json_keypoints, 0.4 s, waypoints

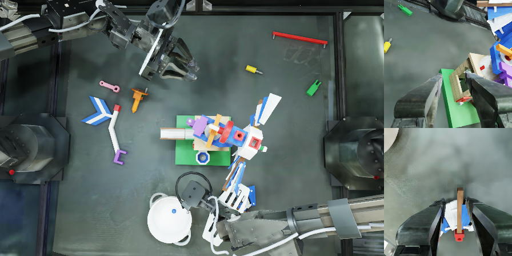R -145 -79 38, 0 4 -100, 86 -51 -2, 23. L 178 6 172, -38 -85 -36, -85 18 49, 28. Camera 2 -4 694, 9 2 -100, 1 -100 -2
{"right": {"points": [-144.2, -83.5, 157.5, -163.1, -67.9, 38.1, -126.2, -89.7, 37.1]}, "left": {"points": [224.2, 107.5, 215.7, 157.8, 9.8, 184.0, 198.4, 1.4, 160.6]}}

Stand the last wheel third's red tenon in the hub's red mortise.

{"right": {"points": [-141.5, -86.2, 139.6, -159.1, -73.9, 19.6, -122.1, -95.6, 19.6]}, "left": {"points": [223.4, 107.3, 215.6, 157.0, 9.5, 183.8, 198.1, 1.2, 160.0]}}
